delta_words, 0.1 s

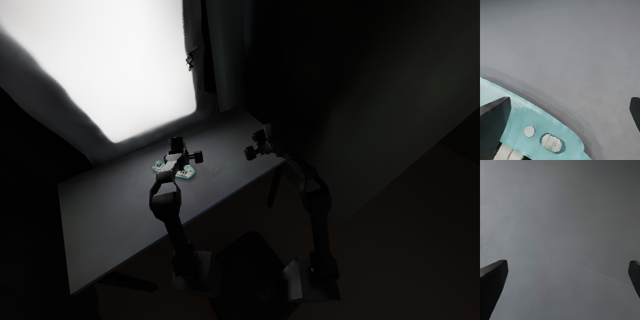R 65 732 648, -46 71 54, 82 12 56, 86. L -298 790 635, -10 75 66, 99 -1 17, 86. Camera 863, -1 78 62, 100 1 0

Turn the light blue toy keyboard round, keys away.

R right 2 away 1 tipaway 0 open 1 L right 3 down 3 near 8 tipnear 2 ccw 9 tipright 2 open 1
